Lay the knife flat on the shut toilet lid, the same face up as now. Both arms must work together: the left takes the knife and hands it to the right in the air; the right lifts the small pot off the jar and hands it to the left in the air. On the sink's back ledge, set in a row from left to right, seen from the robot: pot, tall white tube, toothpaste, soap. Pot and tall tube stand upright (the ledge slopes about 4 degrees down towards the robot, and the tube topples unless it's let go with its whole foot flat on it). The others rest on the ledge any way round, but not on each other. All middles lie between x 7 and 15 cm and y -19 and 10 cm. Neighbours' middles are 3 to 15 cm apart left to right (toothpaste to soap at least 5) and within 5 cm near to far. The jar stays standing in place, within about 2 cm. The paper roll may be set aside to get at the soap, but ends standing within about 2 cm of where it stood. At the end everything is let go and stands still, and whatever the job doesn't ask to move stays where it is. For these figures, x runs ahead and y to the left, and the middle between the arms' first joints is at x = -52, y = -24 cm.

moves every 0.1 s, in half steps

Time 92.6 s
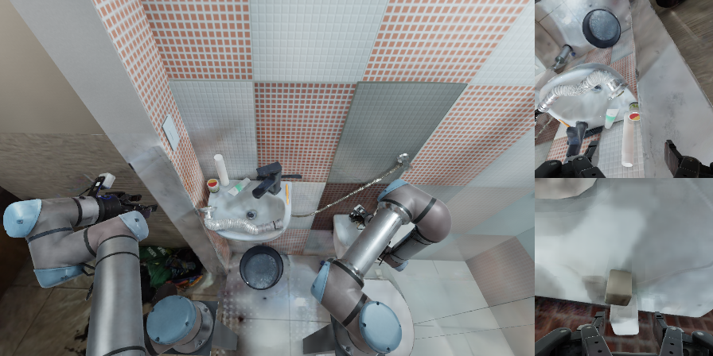C551 R638809426489574566401500483058 L398661354538571559415500553075

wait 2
R502504502
R502508502
R502512502
R502516502
R500512502500500500460
R500510502500500500460
R500506502500500500460
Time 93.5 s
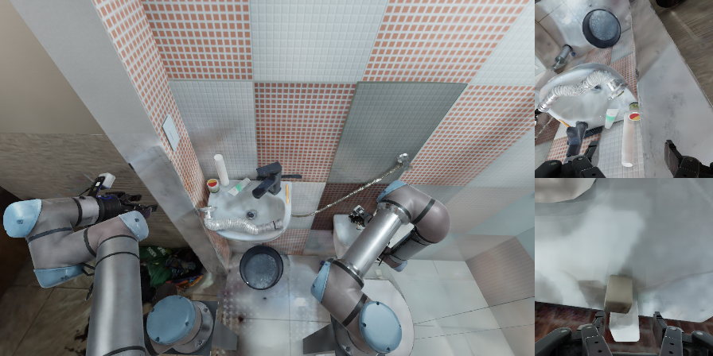C551 R638811427489574566401500483050 L398661354538571559415500553075

hold
R500502500500500500460
R500500500500500500470
R500500500500500500470
R500500500500500500470
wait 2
R500488498
R497476496
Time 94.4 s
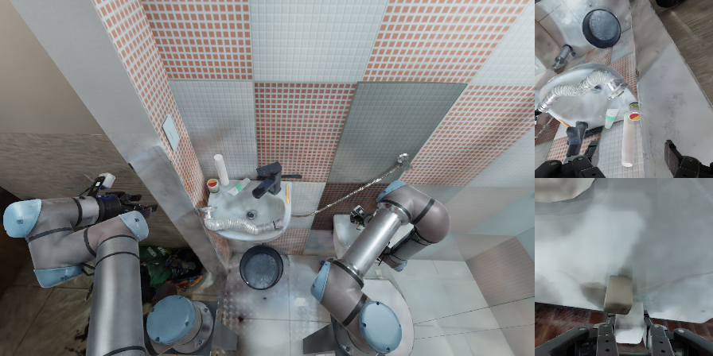C551 R638811427489574566401500483031 L398661354538571559415500553075

R490442489
R484410484
R467378466
R452356450
R436338433
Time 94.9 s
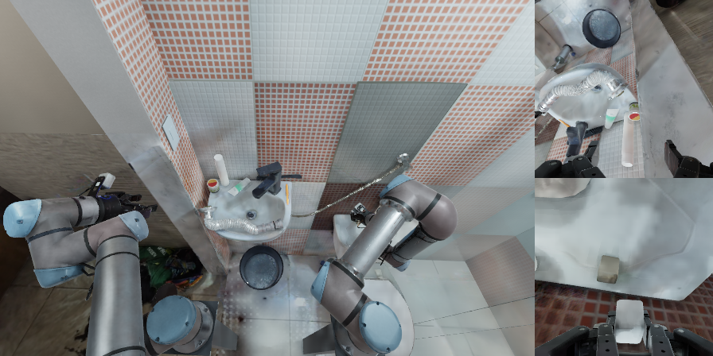C551 R634798423489574566401500483031 L398661354538571559415500553075

R421328418
R412322408
R407318402
R401318401502504500490
R397320402502506500490
